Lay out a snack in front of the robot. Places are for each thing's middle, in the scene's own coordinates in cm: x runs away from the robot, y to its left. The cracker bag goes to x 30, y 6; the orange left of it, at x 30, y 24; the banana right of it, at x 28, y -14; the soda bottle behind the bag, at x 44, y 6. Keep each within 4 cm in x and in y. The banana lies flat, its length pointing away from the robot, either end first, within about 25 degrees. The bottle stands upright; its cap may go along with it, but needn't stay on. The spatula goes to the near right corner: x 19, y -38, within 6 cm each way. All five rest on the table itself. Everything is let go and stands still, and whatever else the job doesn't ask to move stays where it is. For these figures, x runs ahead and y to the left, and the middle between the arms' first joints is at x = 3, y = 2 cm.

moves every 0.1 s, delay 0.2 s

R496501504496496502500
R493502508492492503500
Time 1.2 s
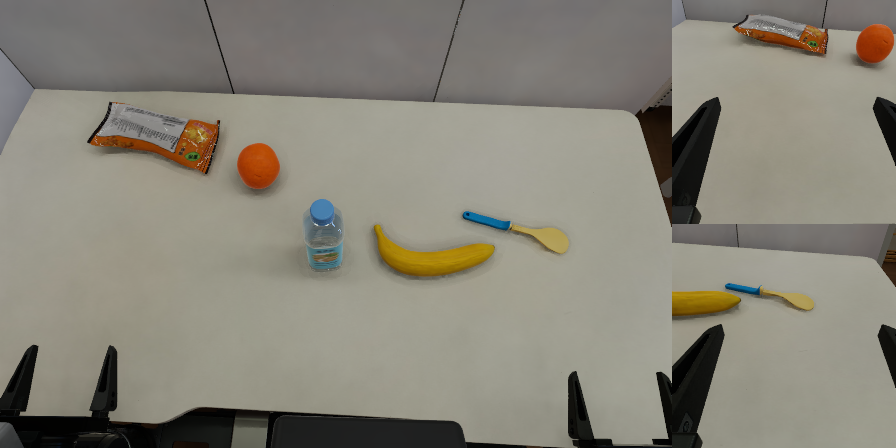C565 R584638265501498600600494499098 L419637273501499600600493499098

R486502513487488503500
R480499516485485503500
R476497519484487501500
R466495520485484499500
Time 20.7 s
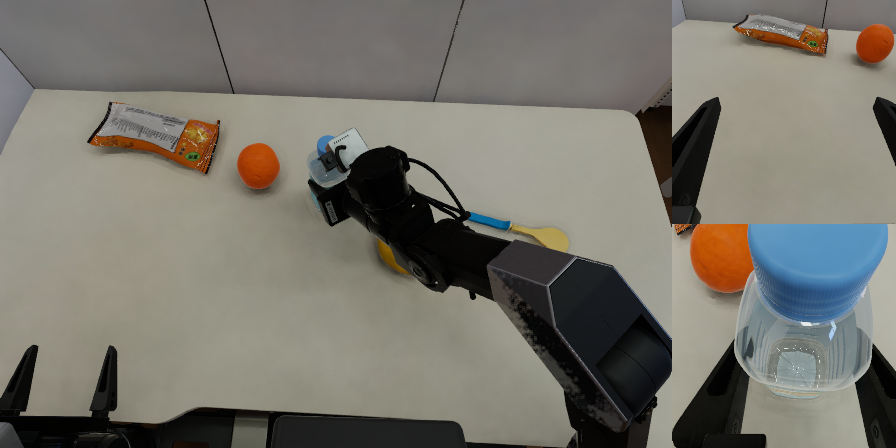C565 R496645341450548572582500557058 L419637273501499600600493499098

R501500500500500500533 L498500507495498498500
R500500500500500500533 L495500514491496495500
R501500500500500500527 L492499523486494491488
R501500499500500500508 L491498528484494489488
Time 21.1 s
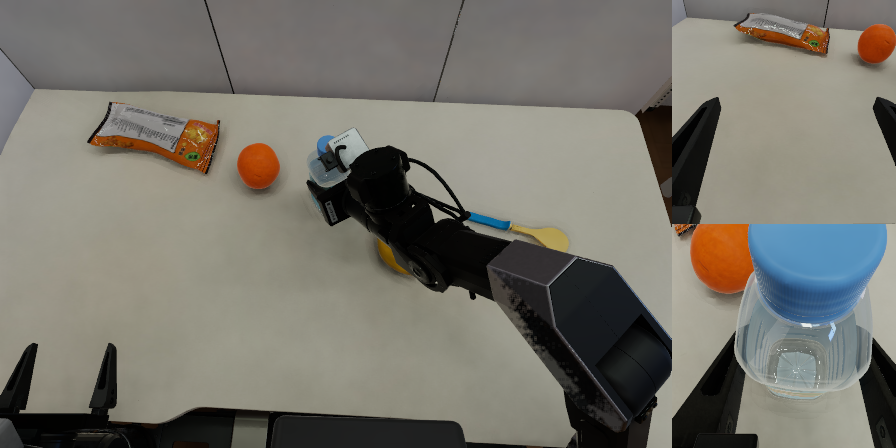C565 R496645341450547572582500557085 L418636276498506600599488503095

R505496493 L490497532484494487481
R509492486 L491497534486495485486
R513484480 L489497535488495485480
R516481477 L488498535489495485486
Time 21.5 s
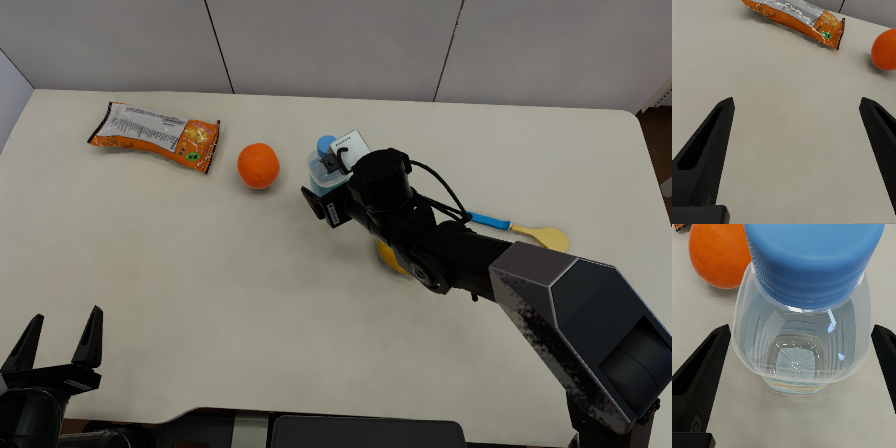C565 R498645339450548572582500557090 L416633286494521598596473512074

R515478478 L488499535491495485481
R514476480 L490499536492496485487
R510474484 L490501536493497485481
R507472487 L489501536494497486486
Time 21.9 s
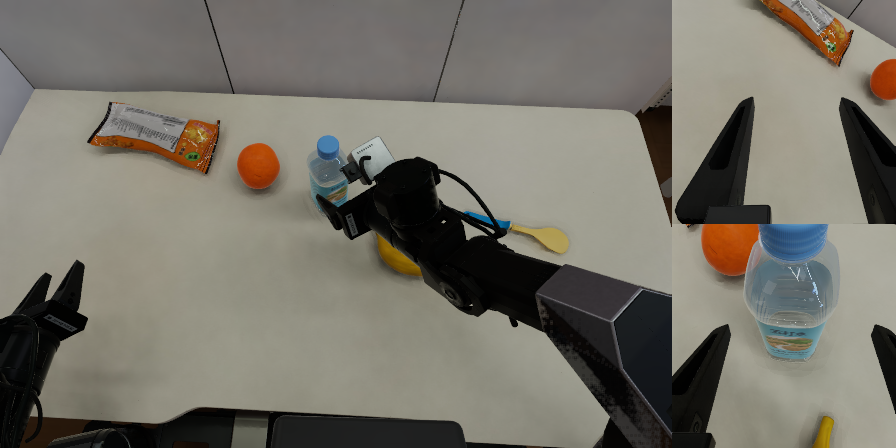C565 R505635331450548573582500557090 L412630302495534594586453522046

R503475493 L488503535494497486493
R500478496 L489504535495497485500
R499487498 L488505535495496485500
R499495499 L488506535495497486500
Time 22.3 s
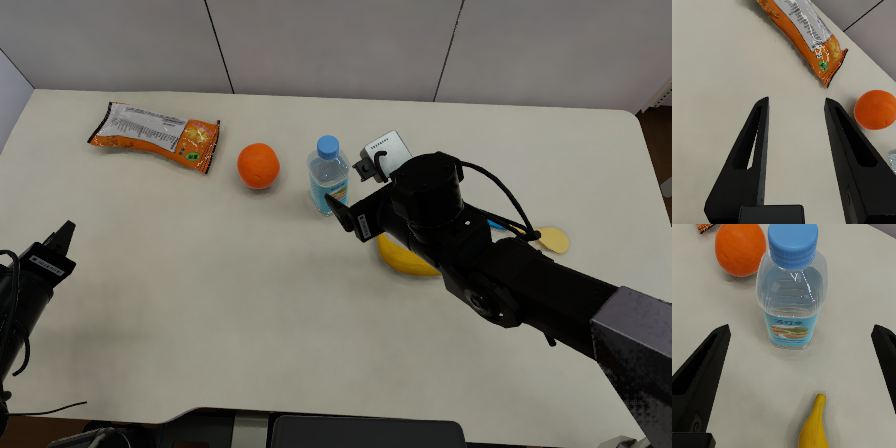C565 R506627328450547573582500557090 L408630315498540591573438529036

L488507535495497486500
L487509535495496485500
L487510535496497485500
L488511534496497485500
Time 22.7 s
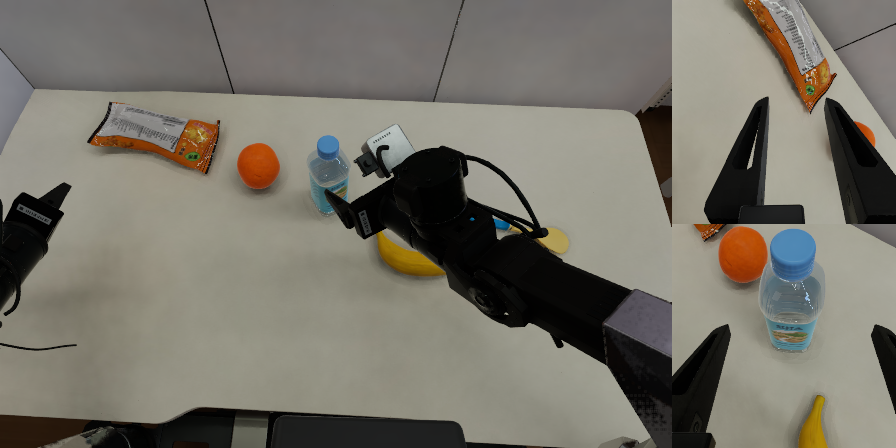C565 R506626328450547573582500557090 L405630327502544590560428534036

L487512534495496485500
L488512534496497485500
L489512531496497486500
L489513528496497487500
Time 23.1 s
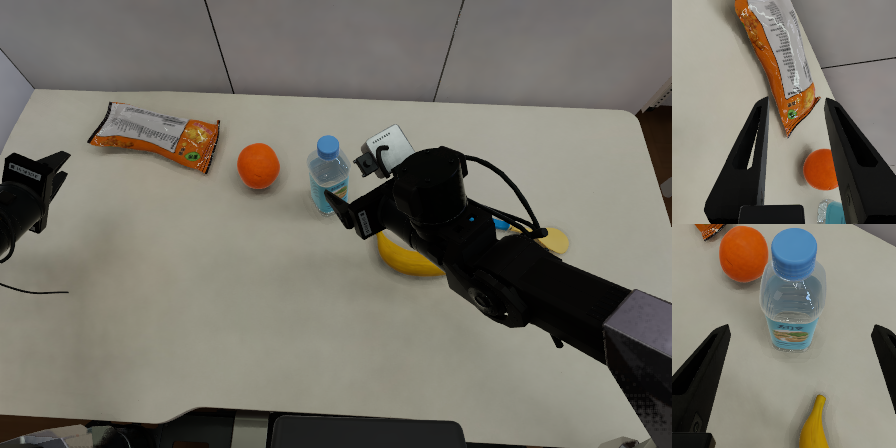C565 R506626328450547573582500557090 L401632340508547588542418539036

L491511523497498489500
L492510519497498491500
L494509515497498493500
L495507514498498493500
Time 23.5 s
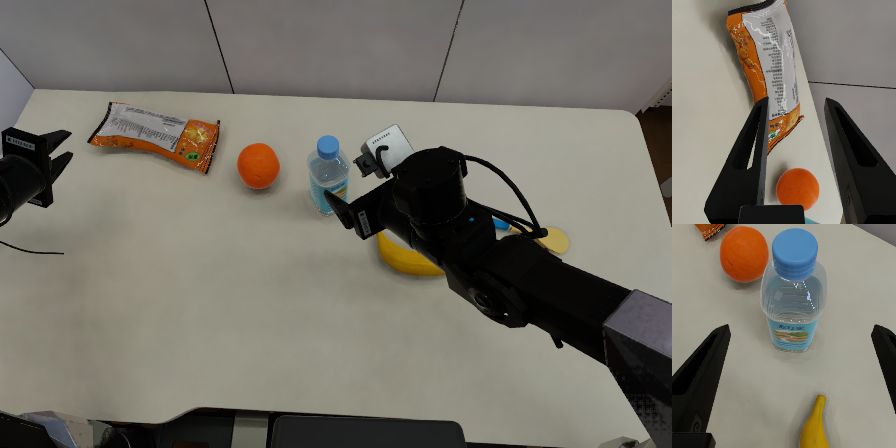C565 R506626328450547573582500557090 L398636350512549586526414545036

L496507513498499493500
L495507511498499494500
L496506507499499496500
L497504506499499497500
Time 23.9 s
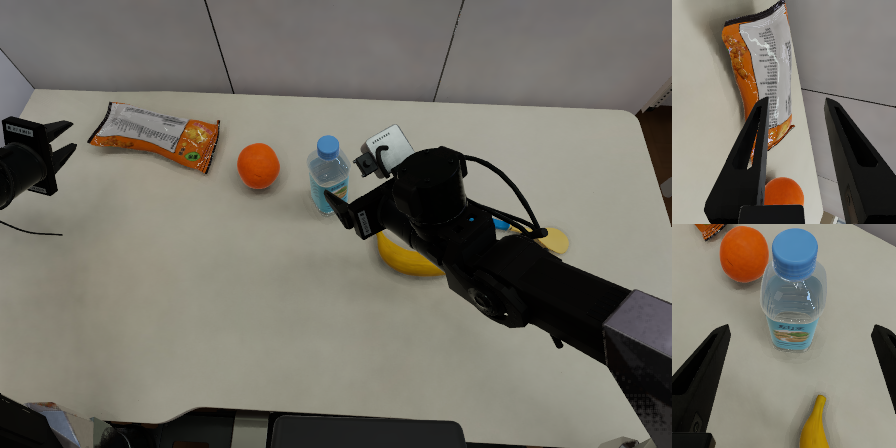C565 R506626328450547573582500557090 L397637355515549586519414547036

L498503506499499497500
L499502504
L499504504499500497500
L499503505499500497500
